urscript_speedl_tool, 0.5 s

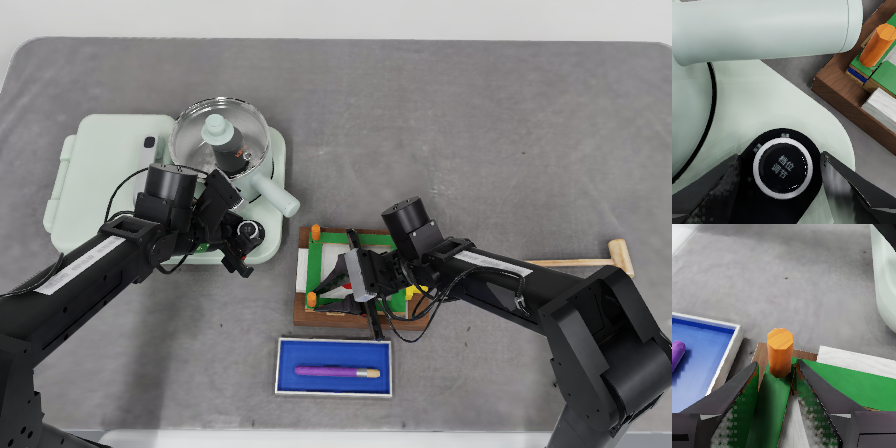R -4 791 254, -84 51 -19, -22 1 98, 22. L -123 777 363, 49 77 41, 64 -1 -77, 45. Camera 849, 2 90 44, 100 -3 0

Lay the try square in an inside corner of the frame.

speedl(in_tool([-0.010, -0.027, -0.122, -0.18, -0.21, 0.00]), a=5) # right
rq_move(188) # right
speedl(in_tool([-0.028, -0.006, -0.104, 0.01, -0.09, 0.04]), a=5) # left
rq_move(121) # left
